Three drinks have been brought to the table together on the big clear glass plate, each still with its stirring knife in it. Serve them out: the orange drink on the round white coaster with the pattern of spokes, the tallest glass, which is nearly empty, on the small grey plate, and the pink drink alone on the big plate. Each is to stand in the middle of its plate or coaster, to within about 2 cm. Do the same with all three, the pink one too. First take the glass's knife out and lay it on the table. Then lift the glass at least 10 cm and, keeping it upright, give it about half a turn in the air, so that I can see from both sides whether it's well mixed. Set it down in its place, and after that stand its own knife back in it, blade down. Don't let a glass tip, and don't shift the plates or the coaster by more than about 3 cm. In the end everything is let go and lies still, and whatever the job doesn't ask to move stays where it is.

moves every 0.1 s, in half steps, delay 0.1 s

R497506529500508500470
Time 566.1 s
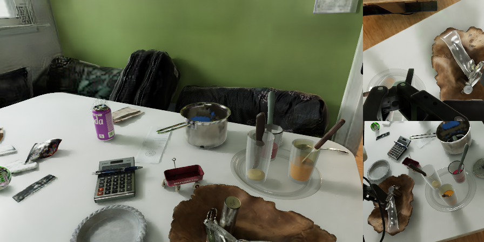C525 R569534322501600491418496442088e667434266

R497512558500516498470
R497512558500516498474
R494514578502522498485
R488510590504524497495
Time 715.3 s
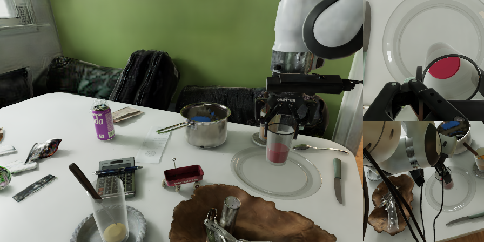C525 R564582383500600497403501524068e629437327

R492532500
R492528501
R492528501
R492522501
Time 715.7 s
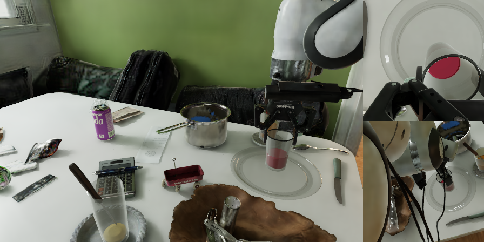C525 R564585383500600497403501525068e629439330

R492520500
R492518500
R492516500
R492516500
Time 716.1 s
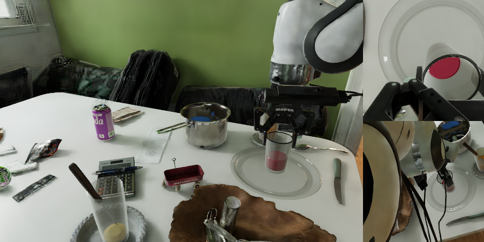C525 R564587384500600497403501525068e628440332

R492516500
R491514498
R493512497
R493510497
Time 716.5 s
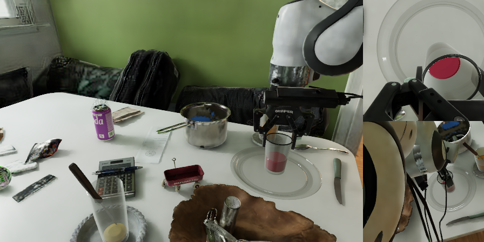C525 R564588384500600497403501525068e628440332

R494508499506502501520
R494508499506502501520
R495508497504502501520
R499508494502500500512
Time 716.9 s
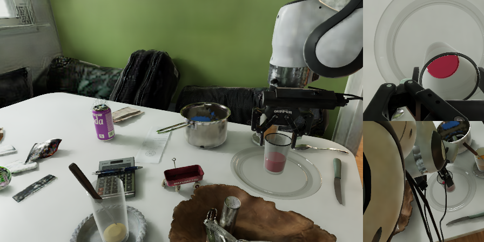C525 R563588384500600499403500525086e627441333

R503508493
R505506493
R505504495
R504502497
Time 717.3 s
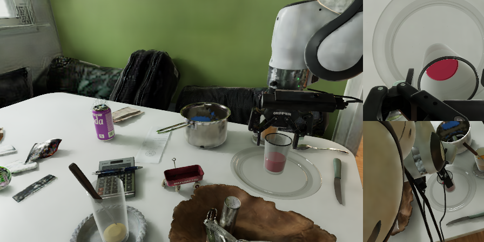C525 R563589383500600500403500525088e627441333

hold
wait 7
R500474500
R500448500
R509418502500504500500
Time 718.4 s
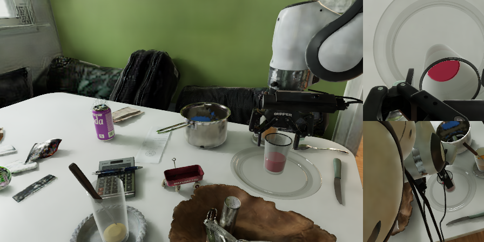C525 R562588384500600500403500525088e627440331

R520396500498506500500
R553406502498510498500
R584424500497512496500
R603446497497514496500
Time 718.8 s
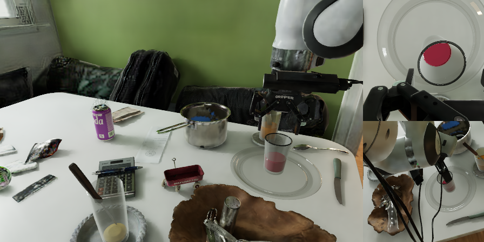C525 R565576387498600501405498531088e629435323

R582468491495510497500
R581486489490510500500
R584498490482512503500
R595506494477514506500
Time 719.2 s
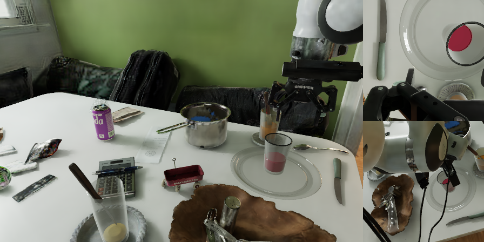C525 R577574387499600499407499538088e632432317

R577504498481510508500
R573510500479510510470
R571518497478510510470
R577528496472512513474
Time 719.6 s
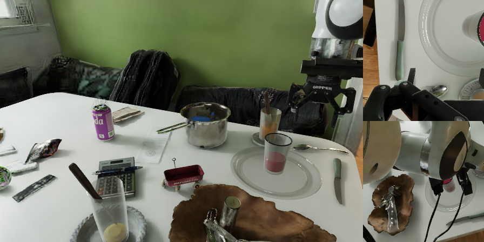C525 R590576389496599491410500545074e635432318

R556524495478510512485
R553536498480508512495
R548542497482506512500
R546546497484504511500
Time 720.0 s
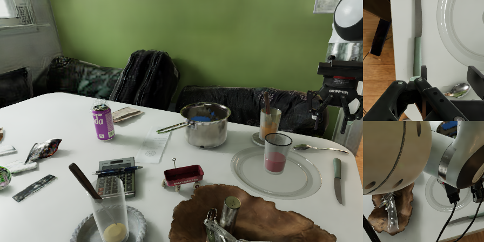C525 R601581389492598483413501550058e638433322

R535536500486504511500
R525536501490502510500
R515534503494500509500
R509532506496498509500
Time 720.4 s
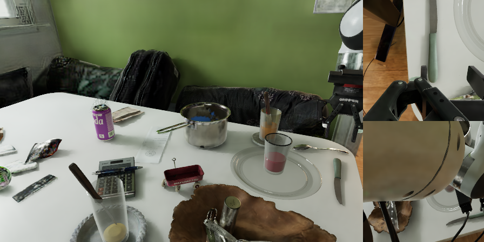C525 R608587388490597479414503551058e640435327

R507530507498498509500
R507526507498498509500
R503518507499498506500
R501516506499500506500
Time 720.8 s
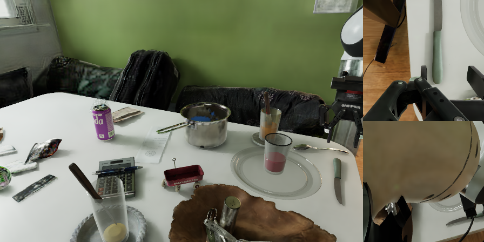C525 R610591388489597478414502551058e641437330

R497516505
R496518503
R496522501
R496520501
